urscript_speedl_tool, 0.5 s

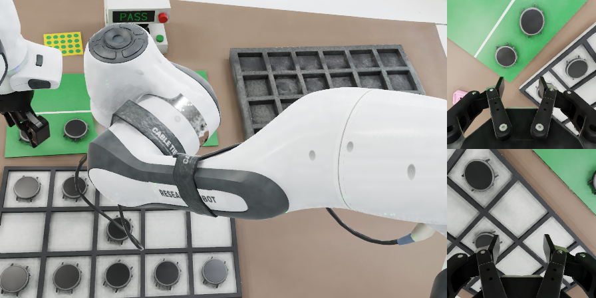R -54 767 396, 1 100 1, 64 -2 77, 60. L -248 775 473, 0 100 1, 77 1 -64, 60. Camera 858, 13 85 51, 99 -15 0

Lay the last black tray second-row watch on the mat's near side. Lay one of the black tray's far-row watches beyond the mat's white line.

speedl(in_tool([-0.015, -0.027, 0.021, 0.00, 0.00, 0.00]), a=5) # right
rq_move(79) # right
speedl(in_tool([-0.001, -0.001, -0.001, 0.00, 0.00, 0.00]), a=5) # left
rq_move(81) # left
